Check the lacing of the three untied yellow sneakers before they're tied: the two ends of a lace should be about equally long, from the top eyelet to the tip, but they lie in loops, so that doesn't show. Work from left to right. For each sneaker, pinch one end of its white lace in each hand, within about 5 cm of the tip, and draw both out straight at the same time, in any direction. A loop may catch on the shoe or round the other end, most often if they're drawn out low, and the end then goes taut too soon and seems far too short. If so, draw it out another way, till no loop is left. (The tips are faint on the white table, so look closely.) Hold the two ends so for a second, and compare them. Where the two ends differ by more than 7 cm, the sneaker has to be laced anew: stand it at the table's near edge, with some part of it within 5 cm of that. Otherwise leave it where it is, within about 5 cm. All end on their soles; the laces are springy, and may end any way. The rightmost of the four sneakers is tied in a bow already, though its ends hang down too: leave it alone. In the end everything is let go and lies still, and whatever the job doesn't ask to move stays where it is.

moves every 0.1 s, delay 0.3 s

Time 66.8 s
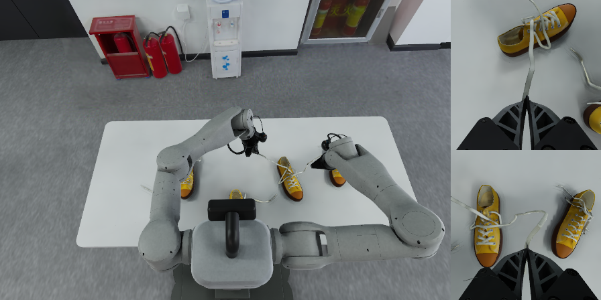C561 R601767377503595530596489525003e617676285 L533780398534594492478500402003e451714352

R515498497502497499498 L496497502501500502497e499490501
R512497500e493488499 L496498502e499490501
R512498501502497499498e493487501 L495498503
R515500499501495498498 L495499502
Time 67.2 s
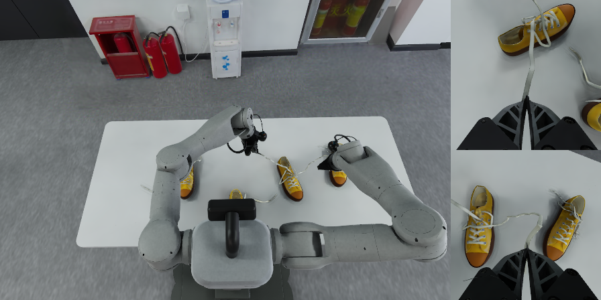C561 R607766377502593536595487528003e614668283 L532779398533594492478499402003e451713352

R517500498501496498498 L495499502500500501497
R516498500502496499498 L494498502
R516498499502496499498 L495498502
R517498499502496498498 L494499502500500501497
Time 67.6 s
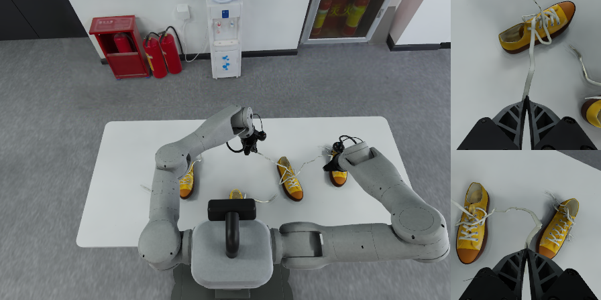C561 R611765377502592538593485533003e612664283 L531778399532594493478500403003e450710352

R512499499501497499498 L496500501
R512500499500497499498 L495500502
R514500499500495498498 L494501503501501501497e498492501
R516501498500494498498 L492501503e498491501
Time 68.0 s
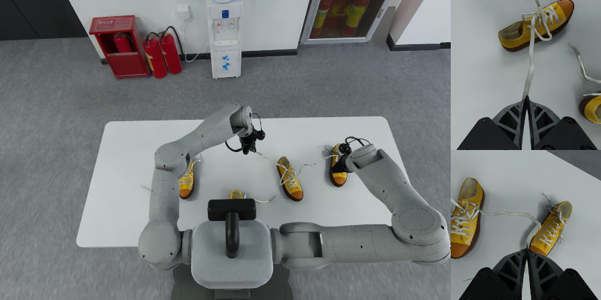C561 R617764377501591541590482539003e611663281 L530777399531595492477499403003e450709352

R516502498501494498498 L492501504
R517502498501494498498 L493501503500500501497
R512502498500497498498e498497504 L495501502
R512503498499496498498e498497506 L495501502
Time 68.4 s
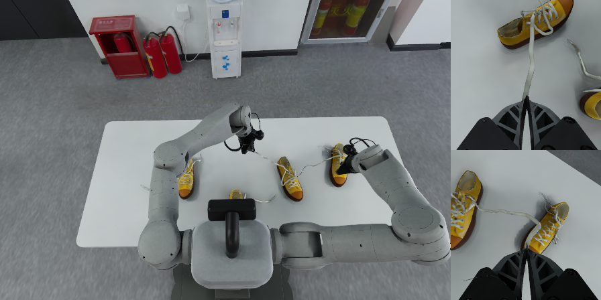C561 R622764377499591542586480546003e611663282 L528777400530595492476500403003e449707353

R513504497499493498498 L494502502500500501497
R517504497499493497498 L492503502
R516505497499494497498 L492503503
R511504498499496498498 L493503503501500501497
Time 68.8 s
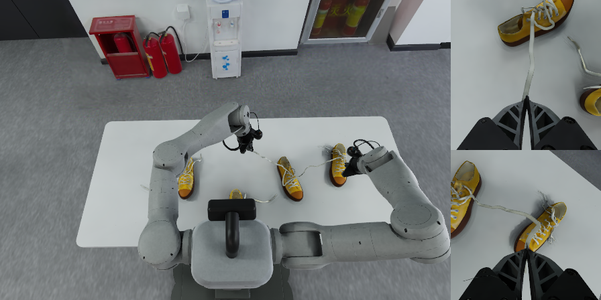C561 R626765376498591542582477553003e610662283 L526778400529595492476499403003e448707353

R511505497498495498498 L493504502
R513506497498492498498 L493505502
R515506497498492497498 L492505503e498495500
R514506497498493497498 L492506502500500502497e498495500
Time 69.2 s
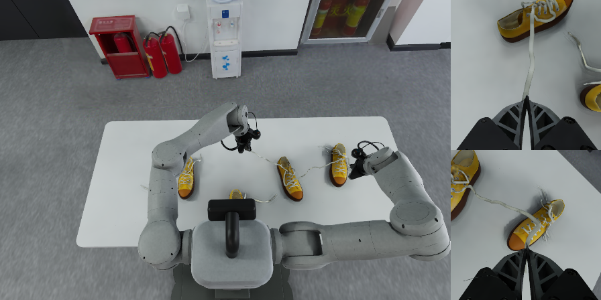C561 R632766375498591540576475560003e611663284 L524778401529596492476500403003e447707353

R513506497498492497498 L491504503
R514507497498492497498 L493504503
R514507497498492497498 L492505502
R513506497498493497498 L491505502
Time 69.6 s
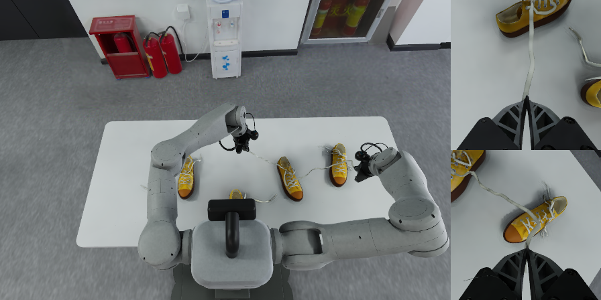C561 R637769373496593538567474570003e612665287 L522780401527596493476499403003e446706353

R508504498499497499498 L494504501
R507504499499497499498 L495504502
R509504498499494498498 L494505502
R510504498499494498498 L493505502
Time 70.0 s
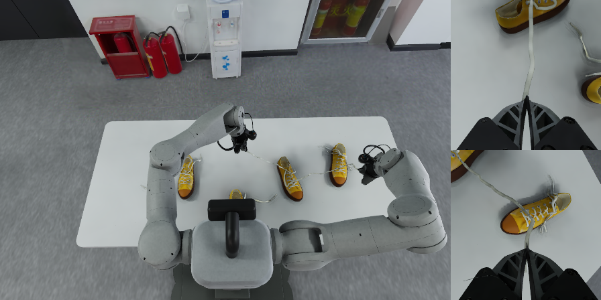C561 R641771372496594535558473577003e613667289 L520781402527596493476499403003e445706352

R509505497499496498498 L493505502501500501497
R508505498499496498498 L494504502e499496500
R507504498499496499498 L495504501e500495500
R506503498499497499498e499501506 L495502503
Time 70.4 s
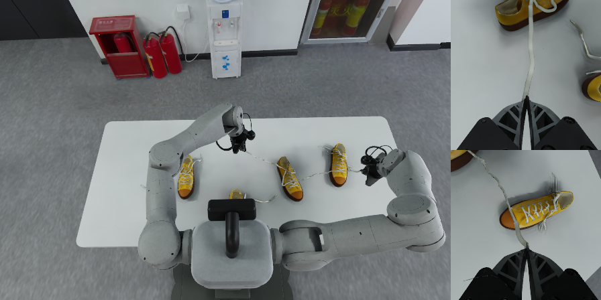C561 R645772371496594534551473582003e613668290 L518782402527596493476500403003e445706352

R506502499499497499498e499500506 L496502502
R506502499499497498498 L496502502
R506502499499498498498 L495502502
R505503499499498499498 L496502502
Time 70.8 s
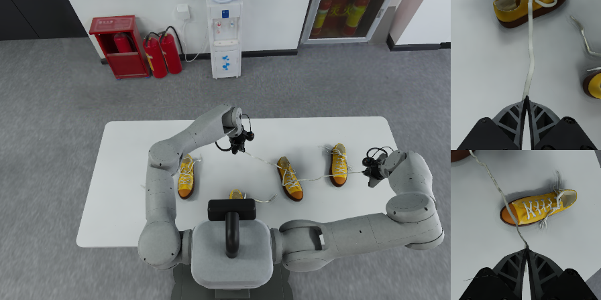C561 R647774371495594532546473585003e614669292 L517783402526596493475500403003e444705352

R505502499499498499498 L496502502500500501497
R505502498499498499498 L496503502
R504502498499498499498 L497502501
R504503498499498499498 L497502501
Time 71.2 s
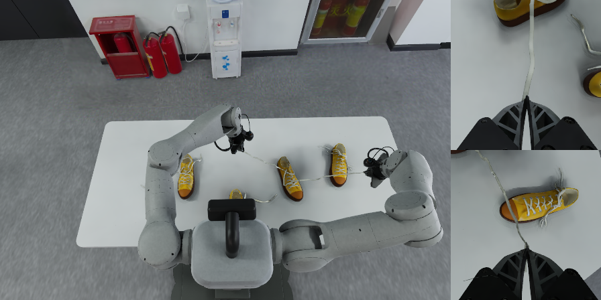C561 R649774370496595531542473587003e614670293 L516783403526596493475500403003e444705352

R504503499499498500498 L496502501
R505503499499498500498 L495503502
R505502499499498499498 L495503502
R505502498499498499498 L496503502
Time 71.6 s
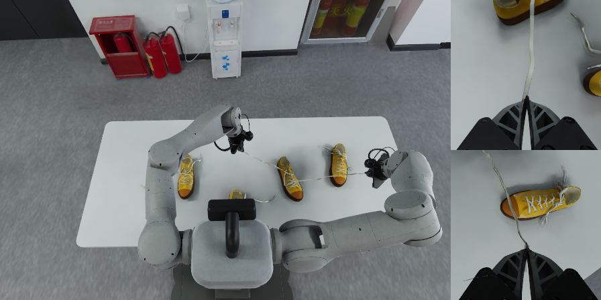C561 R650775370496595530539474588003e614671293 L516783403526596493475500403003e444705352

R504502498500497499498 L496503501
R504502498 L496503501
R503502499 L496503501
R502501500 L497503501
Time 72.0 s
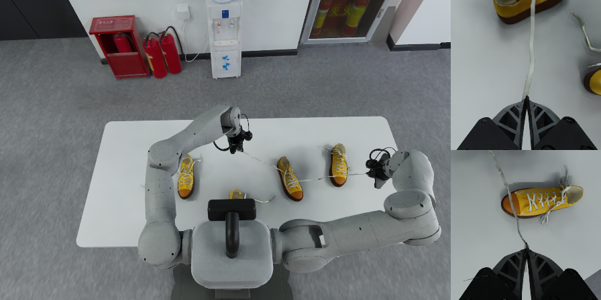C561 R651775370496595529536474590003e614672294 L515784403526596493475500403003e444705352

L498502501
L498502501
L498502501
L498502501
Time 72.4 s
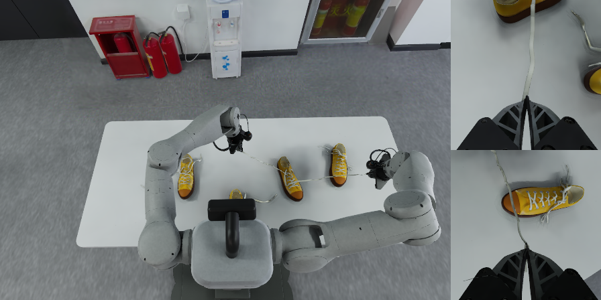C561 R652776369496595530535474590003e615672294 L515784403526596493475500403003e443705352

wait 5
R501500499
R503499499 L499500500
R504499499 L498500501
R504499499 L498499500
R503500499 L498499500
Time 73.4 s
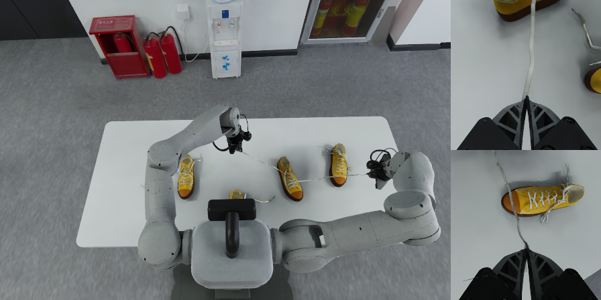C561 R652776369496596529535474590003e615673294 L514784404526596493475500403003e443705352

R504500499
R504500499 L498499500
R504499500 L498499500
R503499500 L498499500
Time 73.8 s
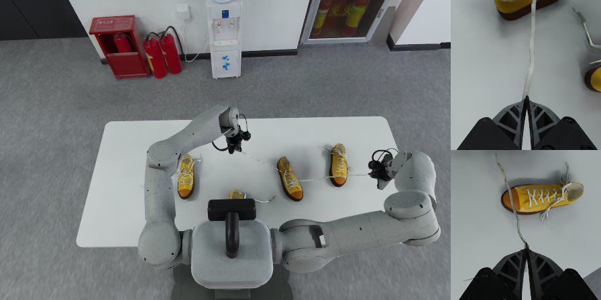C561 R654776369496595529535474590003e615673294 L513785404526596493475500403003e443705352

R503499499
R503499499 L498499500
R504499499 L498499500
R504500499 L498499500
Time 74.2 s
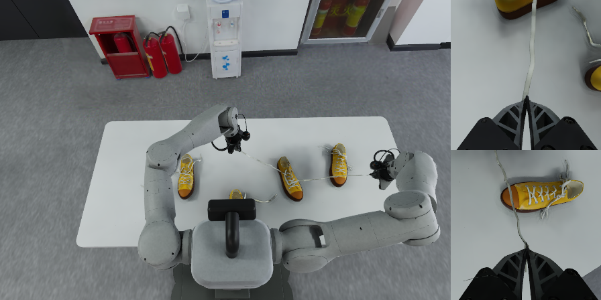C561 R655775369496596529535474590003e615674294 L513785404526596493475500403003e442705352

R504500499 L498498500
R503499499 L498498500
R503499500 L499498500
R504499500 L499499500e501494500
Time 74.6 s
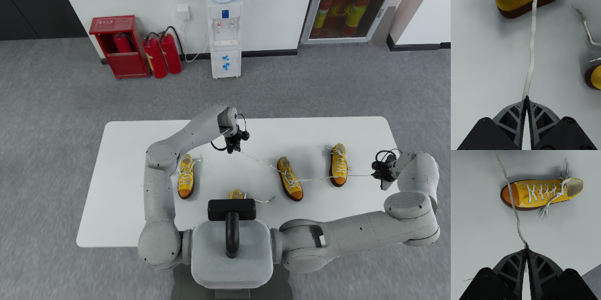C561 R657775368496596529535474590003e615674294 L512785404526596493475500403003e442705352

R504499499 L498499500e501493500
R504499499 L498498501
R503500499 L500499500
R503500499 L499499500
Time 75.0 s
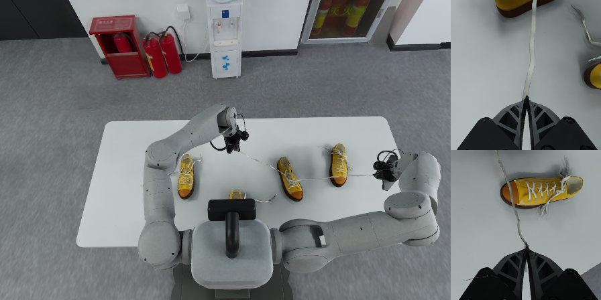C561 R658775368496596529535474590003e616675294 L511785404526596493475499403003e442705352

R503499500 L499499500
R504499500 L498499500
R504499499
R504499499 L499500500
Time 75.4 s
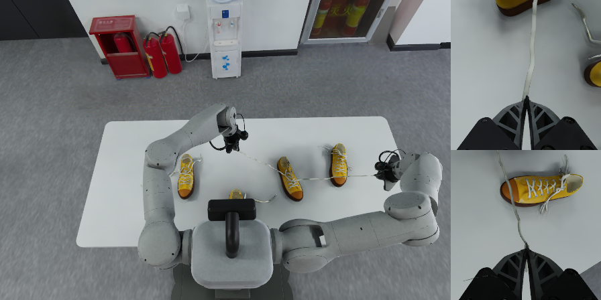C561 R660775367496596529535474590003e616675294 L510784405525597493475500403003e441704352

R504499499 L499500500
R504500500 L498500500
R504499500 L498500500
R503499499 L498500500
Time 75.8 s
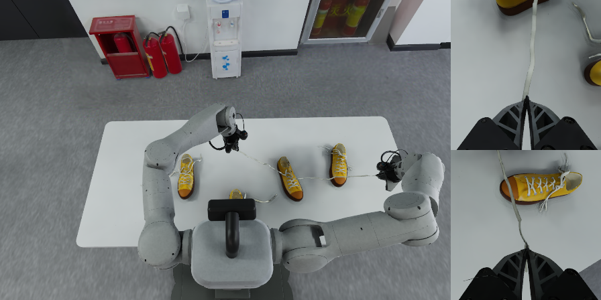C561 R661774367496596529535474590003e616676294 L510784405525597493475500403003e441704352

R503499500
R503500499 L498499500
R504499499 L498499500
R504499499 L498499500
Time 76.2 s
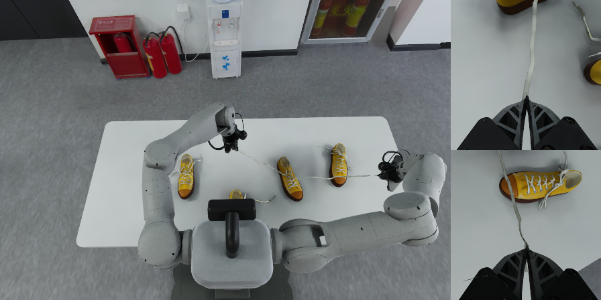C561 R662774367496596529535474590003e616677295 L509784405525597493475500403003e440704352

R504499500 L498500500
R503499500
R504499499 L499500500
R504499499 L498500500
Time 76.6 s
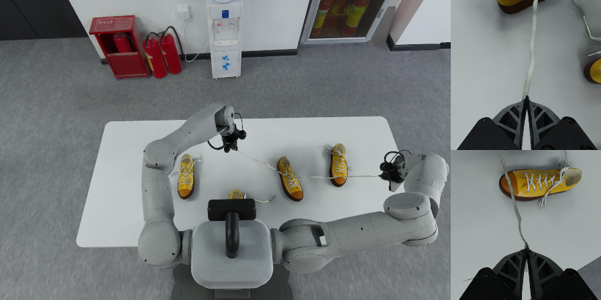C561 R664774366496596529535474590003e617677295 L508784405525596493475500403003e440703352

R504499500 L497500500
R504499500 L497500500
R504499499
R504499499 L499499500
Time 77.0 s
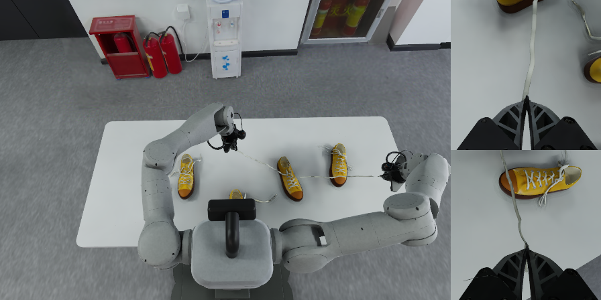C561 R665774366496596529535474590003e617678295 L508784405525596493475500403003e440703352

R504499500 L498499500
R504499500 L498499500
R504499499 L498500500
R504499499
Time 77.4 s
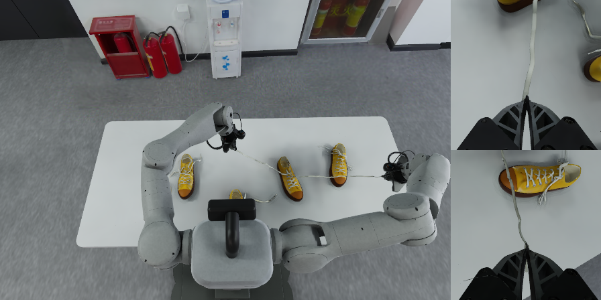C561 R667773366496596529535474590003e617679295 L507784405525596493475500403003e439703352

R504499500 L498500500e501494500
R504499500 L498500500e501494500
R504499500 L498499501
R505499499 L500499500
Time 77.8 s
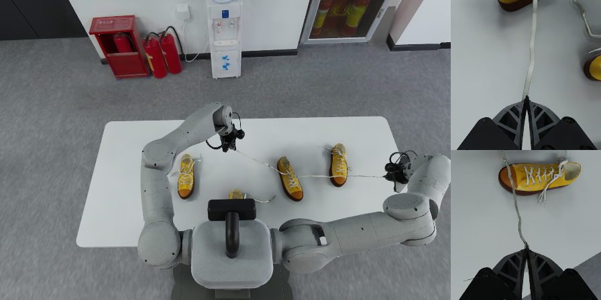C561 R668773365496596529535474590003e617680295 L506784405526596493475500403003e439703352

R504499500 L499499500
R504499500
R504499500 L499499500
R505499499 L499500500
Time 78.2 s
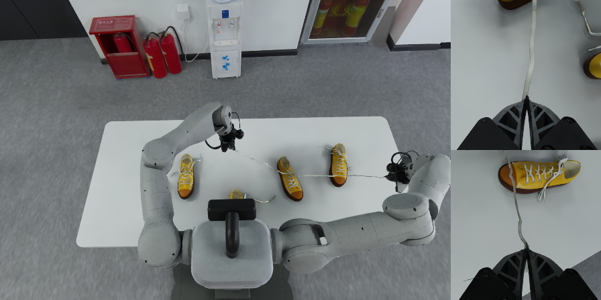C561 R669773365496596529535474590003e618681295 L505784406525597493475500403003e439702352

R505498499 L498500500
R504498500
R500500500 L500500500
R500500500 L500500500
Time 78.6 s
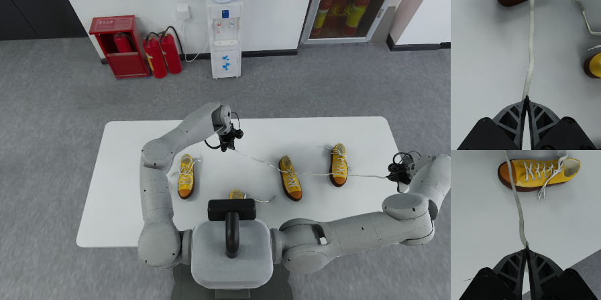C561 R671773364496596529535474590003e618682296 L505784406525597493475500403003e439702352

hold
R501498501
hold
hold
